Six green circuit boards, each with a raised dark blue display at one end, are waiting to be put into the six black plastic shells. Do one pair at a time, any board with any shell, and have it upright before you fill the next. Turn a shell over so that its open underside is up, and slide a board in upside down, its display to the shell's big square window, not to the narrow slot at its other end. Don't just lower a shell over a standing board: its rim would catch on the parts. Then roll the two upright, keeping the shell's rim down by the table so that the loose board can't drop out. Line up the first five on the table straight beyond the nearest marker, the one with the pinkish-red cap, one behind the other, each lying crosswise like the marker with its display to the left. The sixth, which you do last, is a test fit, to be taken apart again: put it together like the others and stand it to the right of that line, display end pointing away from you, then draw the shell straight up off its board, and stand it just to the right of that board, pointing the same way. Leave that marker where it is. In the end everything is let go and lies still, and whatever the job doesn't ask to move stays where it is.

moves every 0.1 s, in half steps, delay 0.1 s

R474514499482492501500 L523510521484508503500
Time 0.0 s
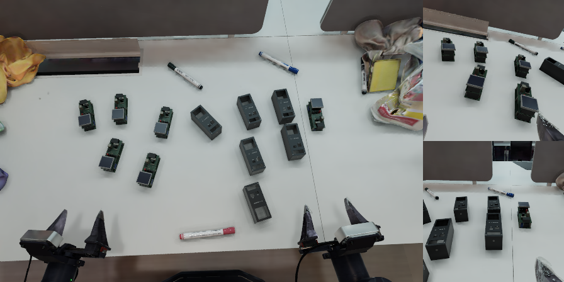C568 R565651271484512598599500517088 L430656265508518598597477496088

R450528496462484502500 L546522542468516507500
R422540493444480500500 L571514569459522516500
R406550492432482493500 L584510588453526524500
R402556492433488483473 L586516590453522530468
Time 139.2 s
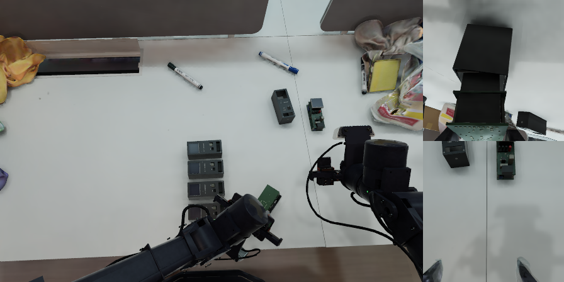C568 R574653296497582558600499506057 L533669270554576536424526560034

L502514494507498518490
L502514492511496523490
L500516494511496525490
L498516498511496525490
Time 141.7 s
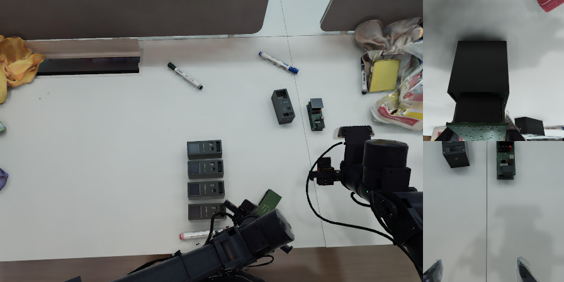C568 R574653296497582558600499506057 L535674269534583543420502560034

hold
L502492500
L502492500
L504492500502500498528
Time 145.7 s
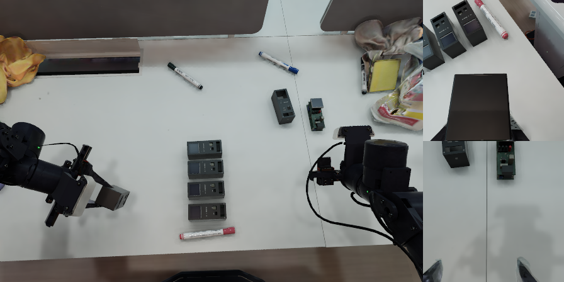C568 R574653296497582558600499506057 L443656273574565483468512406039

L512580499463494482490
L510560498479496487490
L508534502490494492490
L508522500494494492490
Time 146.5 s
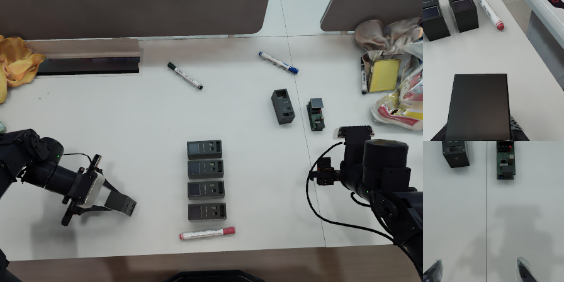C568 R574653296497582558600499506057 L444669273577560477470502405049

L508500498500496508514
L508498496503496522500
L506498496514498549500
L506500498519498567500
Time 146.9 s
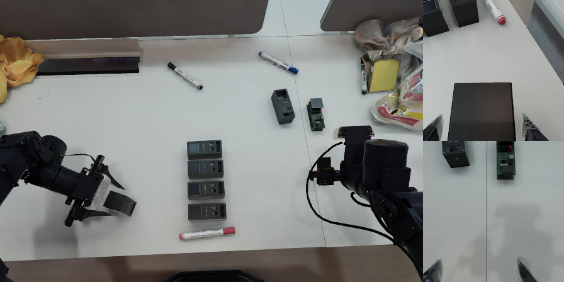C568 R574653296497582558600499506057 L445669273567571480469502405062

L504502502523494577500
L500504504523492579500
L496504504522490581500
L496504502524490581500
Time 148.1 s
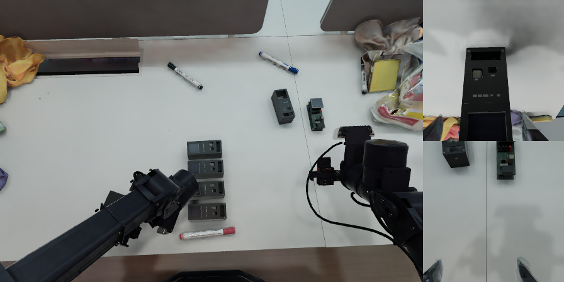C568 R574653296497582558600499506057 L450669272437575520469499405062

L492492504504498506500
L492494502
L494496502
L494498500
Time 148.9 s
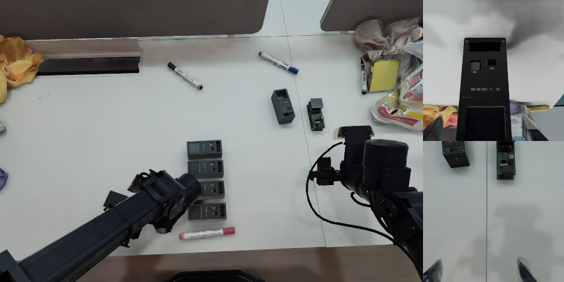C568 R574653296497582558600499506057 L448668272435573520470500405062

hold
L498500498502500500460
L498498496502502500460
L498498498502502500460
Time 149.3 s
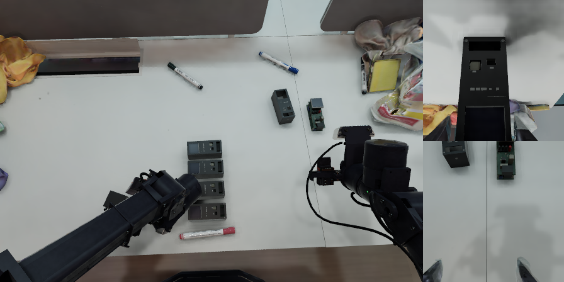C568 R574653296497582558600499506057 L448668272434573520470500405039

L500498500502502498462
L504476504500502496462
L508456508500502494462
L538448542499510476490
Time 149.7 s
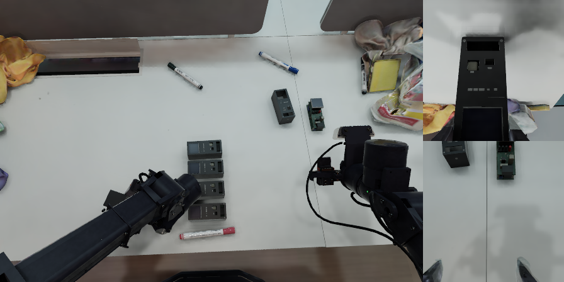C568 R574653296497582558600499506057 L449665273436574522470502405039

L569452573498518458490
L592456598512534458490
L599462604523546469490
L601464605535558472490
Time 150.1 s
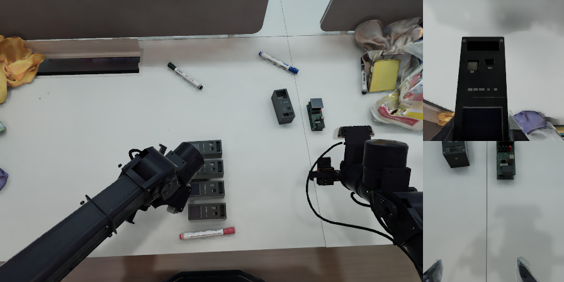C568 R574653296497582558600499506057 L463656289459584536456516412039

L603460607544564466490
L603452607544570456490
L603448609542572450490
L611452611538574450490
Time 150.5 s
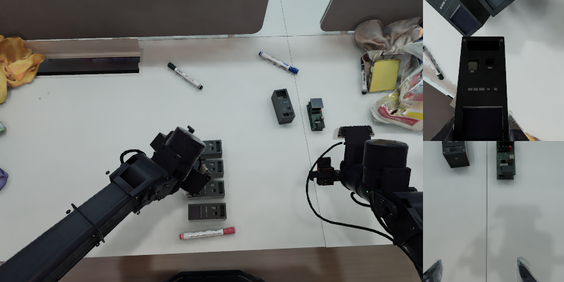C568 R574653296497582558600499506057 L480652307500578563433547442039

L615454613538576452490
L592490586533560467490
L568522555533542481490
L541550526523520489490
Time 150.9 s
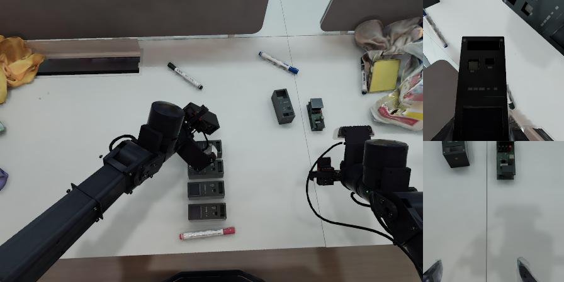C568 R574653296497582558600499506057 L493654323536564568430567475039

L523562515514510491490
L519536513497490488490
L519512515479472483490
L519494515469462479490
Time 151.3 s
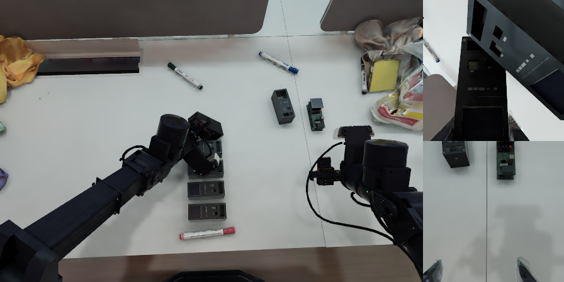C568 R574653296497582558600499506057 L495667324534567566433567467039

L514498511463460476490
L506502508457462474490
L504498508457464472490
L502496508457466468490
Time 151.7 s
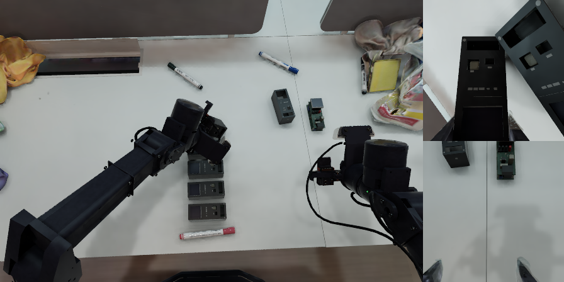C568 R574653296497582558600499506057 L495668327527579555454561436039

L500498508456468464490
L500504506456474460490
L500506506456476458490
L500508500456480454490
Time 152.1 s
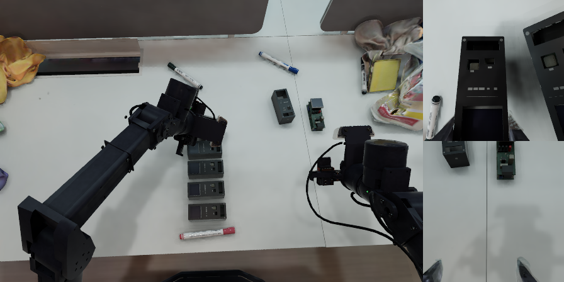C568 R574653296497582558600499506057 L493670329534586538481546413039

L502512496456484452490
L503516488456490450490
L505520482456494448490
L509520476458498450490
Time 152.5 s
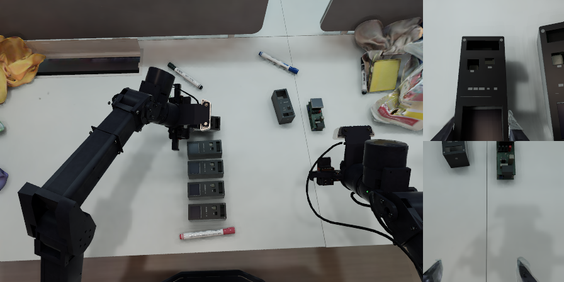C568 R574653296497582558600499506057 L489673330554582521502524403039

L511522474460502454490
L515516477470504463490
L515510485477504471490
L514498491489504481490
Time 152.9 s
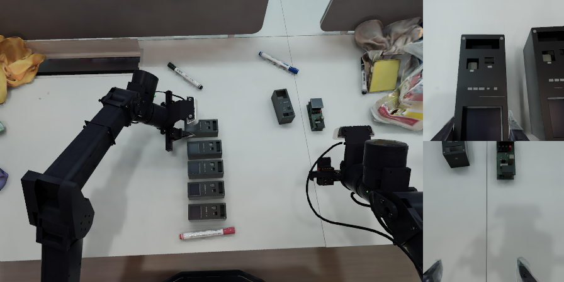C568 R574653296497582558600499506057 L488678328570571507507504400039

L514494493495504488490
L514494493498504492490
L514494493498504492490
L514494493498504492490
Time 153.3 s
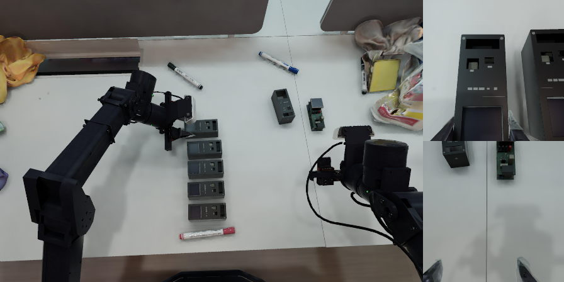C568 R574653296497582558600499506057 L488678328571570507507502400039

L514494493498504492490
L512494495498504494490
L508496496
L504496500
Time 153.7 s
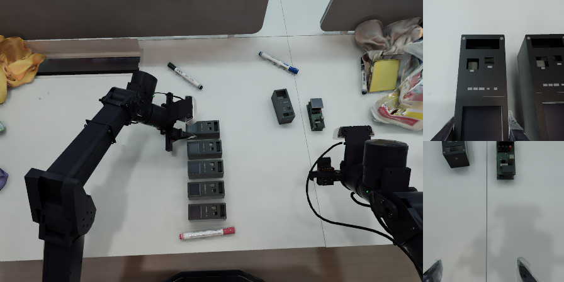C568 R574653296497582558600499506057 L489678327573568504506500400039

L502496502
L502496502
hold
hold
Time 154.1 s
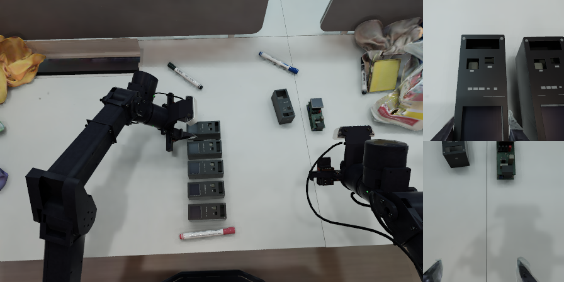C568 R574653296497582558600499506057 L490678327573568504505500400039

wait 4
R489510528502498502500 L498502502502500504508
R477520557502494502500 L496504502502498508500
R466524591506490500500 L496506500500498508514
R459522610510488502500 L496506500500500506507
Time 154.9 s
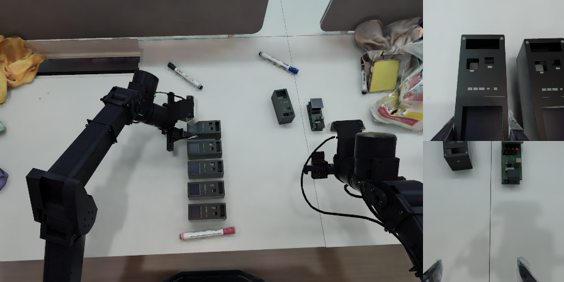C568 R570658305495582557600499509057 L490678327572569504505501400044

R457524618512490503500 L496478502
R457524616512490503500 L494456500
R455524612512490501500 L471450485496486510500
R457522608512490501500 L447454470491472516500
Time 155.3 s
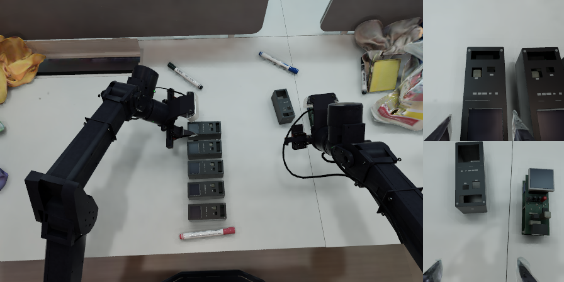C568 R562665327491579560599500515057 L489672325571570504506499400047

R466516589510492502500 L410456458491448522500
R475510567508494502500 L384464449491432524500
R486500537506498500500 L370470450493420524500
R491494516 L370472450493416522500
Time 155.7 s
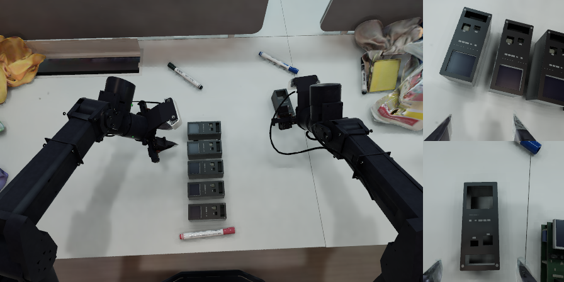C568 R557669339488577563598500519057 L470665313556580521542494410047

R498492506 L370474448495414516514
R500494504 L370474444497410514514
R500494504 L370474444502408510508
R500494504 L370474444504408508500
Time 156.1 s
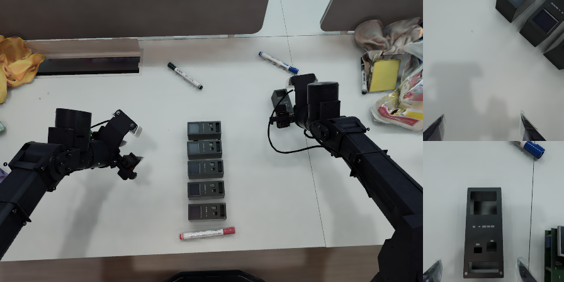C568 R557669340488577563598500519057 L444659299528585545587497451060

R502496502 L376472449508410506500
L382474449508414504500
L408478462508432502500
L431484471508448502500
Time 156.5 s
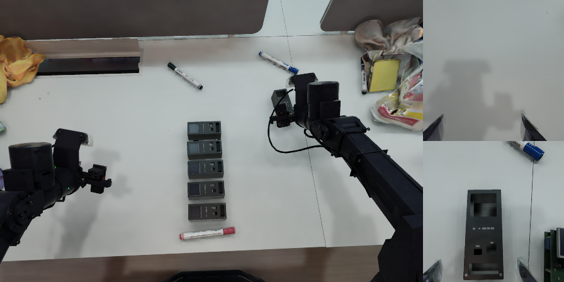C568 R557669340488576564598500519057 L428654290505583556600499492060

L459494484504470502500
L478498495502486504500
L486502499500494504500
L488502499500494506500
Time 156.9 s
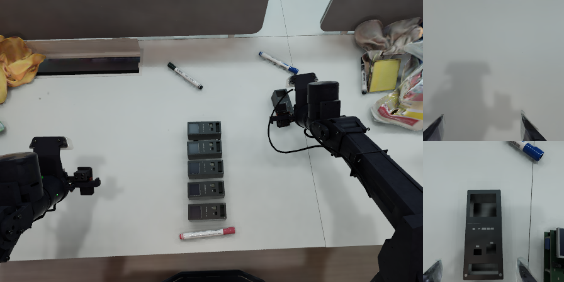C568 R557669340488576564598500519057 L424653288500582558600498503060

L488502499500494506500
L488502499500496504500
L492502500
L496500502
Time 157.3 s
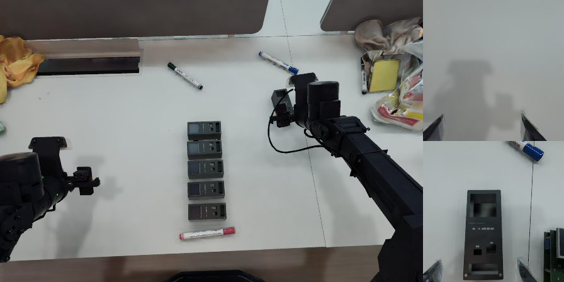C568 R557669340488576564598500519057 L423653288498582557600499504060

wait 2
R498516506
R498534510500498500500
R497550514
R497558512
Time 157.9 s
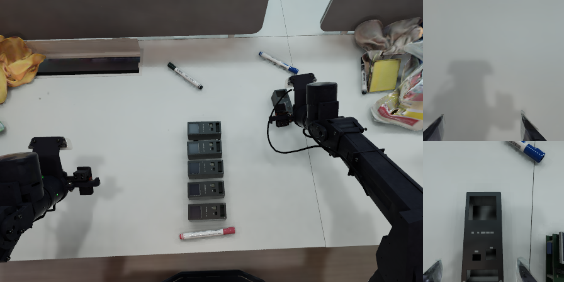C568 R557673342488576564598499519057 L423653288498582557600499504060

R497544512
R498532510
R498520506500500502460
R500512502498500502460
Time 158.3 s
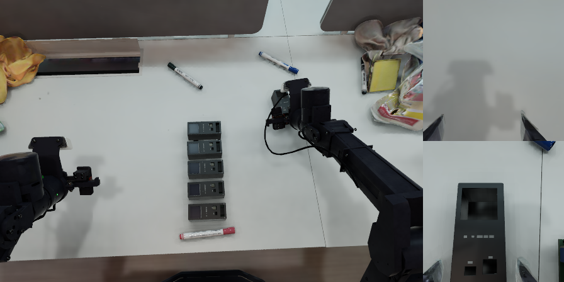C568 R556679343488576564598499519043 L423653288498582557600499504060

R500508500498500502460
R500510500498500502461
R498486494494502504461
R495462486488502507461
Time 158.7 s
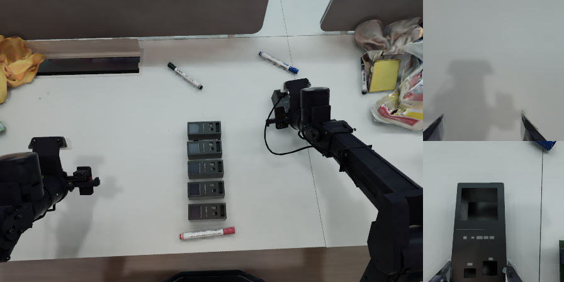C568 R556679343488576563598500519039 L423653288498582557600499504060

R488446457467512525490
R483438433450520540490
R480456415436528545490
R480474405428532547490
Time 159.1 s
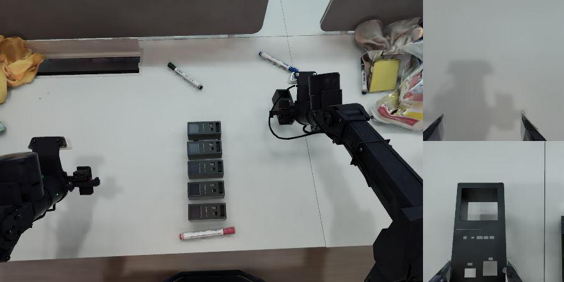C568 R554667335478587545597522506039 L423653288498582557600499504060

R478482405426536545490
R478488405424538541490
R478486409424540537490
R478482411424542535490
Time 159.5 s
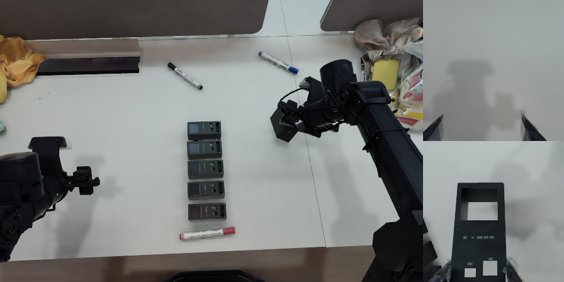C568 R551662320462592513587540470039 L423653288498582557600499504060

R478482413424546533490
R478482413423546531490
R478484417423546529490
R478486419421548527490
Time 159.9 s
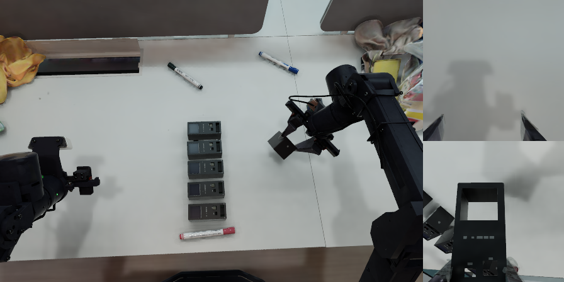C568 R548659306446583487566532431039 L423653288498582557600499504060

R477506425425544523490
R479524433429542519490
R484538455449530512490
R489542475470518509490
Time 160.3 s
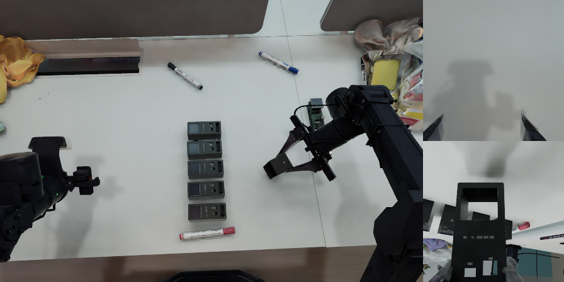C568 R545664294433569471544505410039 L423653288498582557600499504060

R490532490486510507490
R492522494490506506490
R494508496492504504508
R494502494492502504500
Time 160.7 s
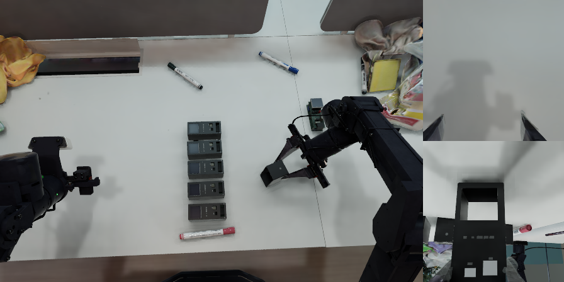C568 R545669294431567471541502409039 L423653288498582557600499504060

R496500492494502504524
R496500494494502504524
R494500492498502492514
R494500492503502480500
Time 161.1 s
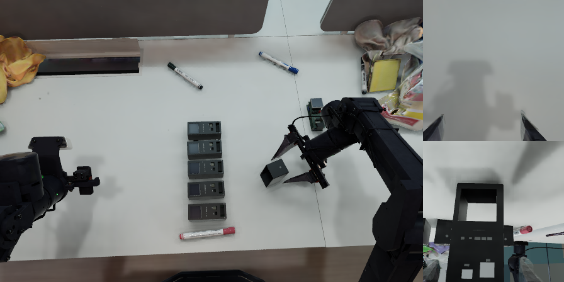C568 R544670293433569472540501408063 L423653288498582557600499504060

R496500496516502457500
R498502498525502439500
R500506500527504429500
R502508502527506427500
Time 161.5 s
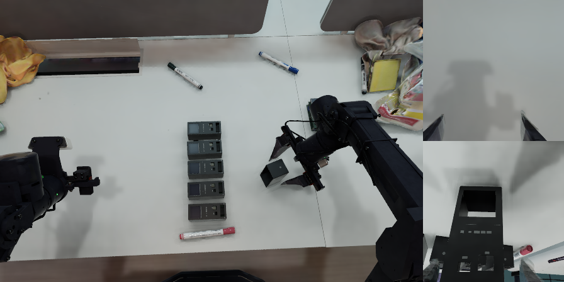C568 R543670293458589483542502409063 L423653288498582557600499504060

R508508500529508425500
R508506502531506425500
R510502502531506425500
R512502503533508425500
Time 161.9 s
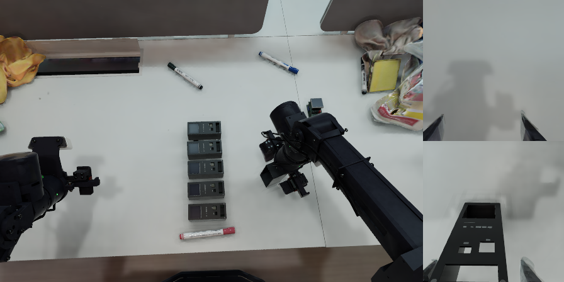C568 R542671292503600502542500409063 L423653288498582557600499504060

R514498501533508423500
R516500501531506423500
R516496499531506421500
R516492501533504421500
